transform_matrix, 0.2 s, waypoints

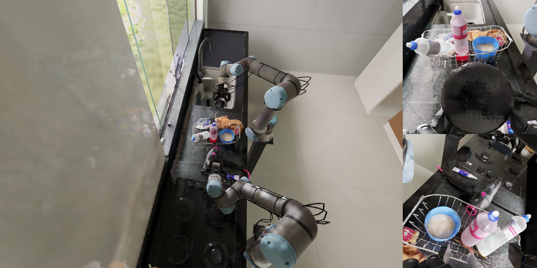R 386 -433 525, 2 64 -77, 89 34 31, 81. L 368 53 444, 0 -71 -71, -100 0 0, 87. Camera 383 614 1640, 8 -57 -82, -99 -14 0
right matrix: -0.465 0.885 0.021 0.386 0.684 0.344 0.643 -0.433 0.562 0.313 -0.766 0.525; gripper: 0.081
left matrix: -0.002 -1.000 -0.001 0.368 -0.709 0.002 -0.705 0.053 0.705 0.000 -0.709 0.444; gripper: 0.087

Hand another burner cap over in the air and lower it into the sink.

right matrix: -0.775 0.632 0.024 0.378 0.483 0.566 0.668 -0.334 0.408 0.529 -0.744 0.534; gripper: 0.041
left matrix: 0.001 -1.000 -0.001 0.360 -0.704 0.000 -0.710 0.030 0.710 0.002 -0.704 0.446; gripper: 0.074
